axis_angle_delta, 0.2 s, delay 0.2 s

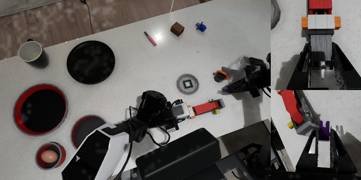R 244 -364 68, 18 70 -69, 66 -61 -44, 16. L 239 -162 23, -12 -81 -57, -99 16 -1, 28. Camera 186 51 718, 29 -13 -95, -41 -91 0

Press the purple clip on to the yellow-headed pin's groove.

right position: 0.2 1.5 1.4; rotation: -0.14 0.99 -0.10 16.5; gripper: 0.0
left position: 0.0 0.1 -0.2; rotation: 0.79 0.55 -0.27 0.2; gripper: 0.0
